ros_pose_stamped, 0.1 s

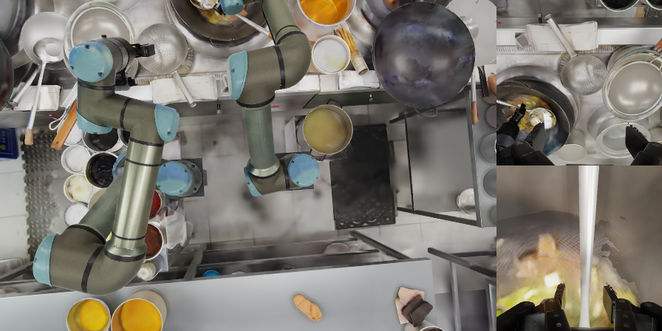R 706 6 175, 0 0 -100, -75 67 -1, 44. L 379 288 574, 47 1 -88, 1 100 1, 87. Camera -13 9 1470, 4 -4 -100, -6 -100 4
right_pose: {position: {x: 0.7059, y: 0.0064, z: 0.1749}, orientation: {x: -0.408, y: 0.913, z: -0.003, w: 0.001}}
right_gripper: {position: 0.0444}
left_pose: {position: {x: 0.3786, y: 0.2876, z: 0.5743}, orientation: {x: 0.006, y: 0.971, z: 0.005, w: 0.240}}
left_gripper: {position: 0.0870}

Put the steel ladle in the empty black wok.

right_pose: {position: {x: 0.7060, y: 0.0067, z: 0.1701}, orientation: {x: -0.409, y: 0.912, z: -0.003, w: 0.001}}
right_gripper: {position: 0.0040}
